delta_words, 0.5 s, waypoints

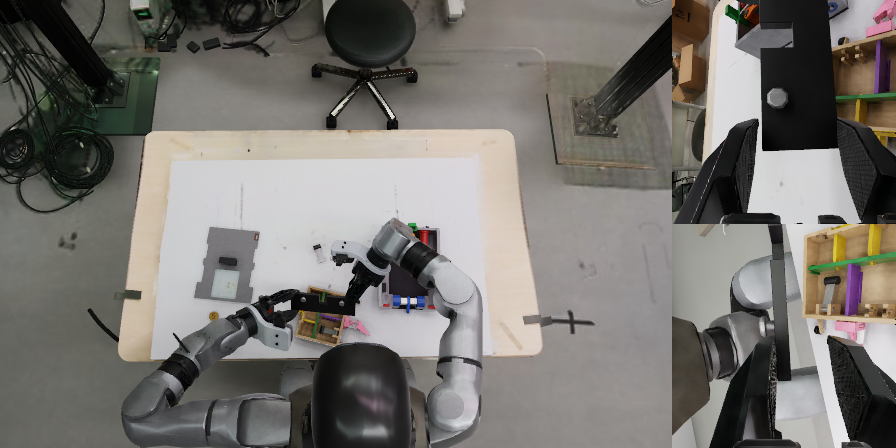R 37 966 155, -48 67 -56, 21 71 67, 27. L -75 975 142, 73 51 45, -5 70 -71, 42. Camera 1115, 1 95 31, 100 -1 0

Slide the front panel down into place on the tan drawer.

R left 2 up 1 near 1 tipaway 0 open 1 L right 2 up 1 near 2 tipaway 0 close 42
